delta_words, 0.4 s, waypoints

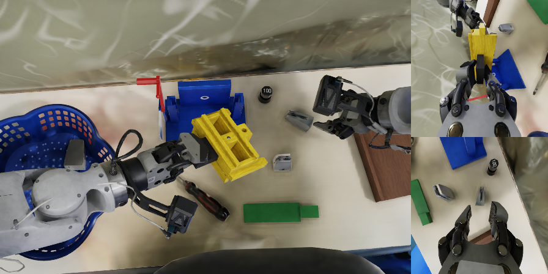R 243 826 286, -60 77 21, 32 -1 95, 41. L -12 709 178, 84 34 41, -20 92 -34, 15. Camera 908, 0 96 28, 100 0 0

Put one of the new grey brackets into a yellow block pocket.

R right 7 down 17 near 7 tipaway 1 cw 1 tipleft 6 open 1 L tipaway 0 close 15
